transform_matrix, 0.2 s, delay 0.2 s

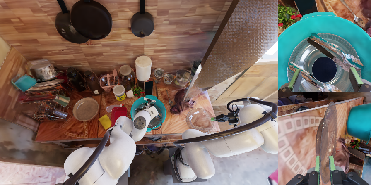R 268 -562 65, 8 87 -49, 3 48 87, 19. L 327 -38 184, 53 -20 -82, -34 -94 1, 91. Camera -91 28 1210, 49 0 -87, -5 -100 -2
right matrix: -0.996 0.029 0.082 0.268 0.085 0.485 0.870 -0.562 -0.015 0.874 -0.485 0.065; gripper: 0.019
left matrix: 0.776 -0.336 0.533 0.327 -0.270 -0.942 -0.200 -0.038 0.569 0.011 -0.822 0.184; gripper: 0.091

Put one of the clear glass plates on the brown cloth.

right matrix: -0.998 0.037 0.057 0.268 0.068 0.526 0.848 -0.564 0.001 0.850 -0.527 0.045; gripper: 0.018
left matrix: 0.771 -0.342 0.538 0.331 -0.281 -0.940 -0.194 -0.037 0.572 -0.002 -0.820 0.187
